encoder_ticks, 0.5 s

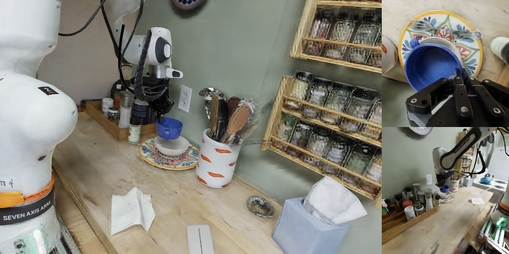R joints 19 8 5 -124 -14 131 23, 511 194 138, 4 -16 -99, -16 97 -17, 7. Camera -84 -513 495, 69 62 -37, 71 -68 17
2267,2142,2102,634,1893,3539,2310,7

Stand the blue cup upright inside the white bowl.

2261,2208,2091,655,1867,3577,2301,0
